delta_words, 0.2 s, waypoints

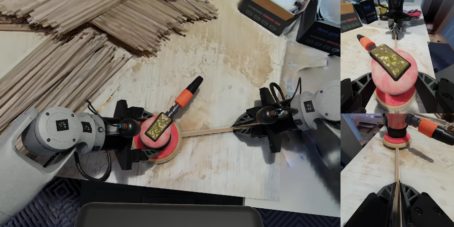R 157 805 139, -70 71 -8, -12 0 99, 11. L -26 762 117, 75 66 9, 11 0 -99, 64. Camera 815, 0 98 21, 100 0 0

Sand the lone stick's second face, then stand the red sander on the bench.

R tipaway 0 close 11 L left 18 down 2 near 2 tipleft 1 close 41
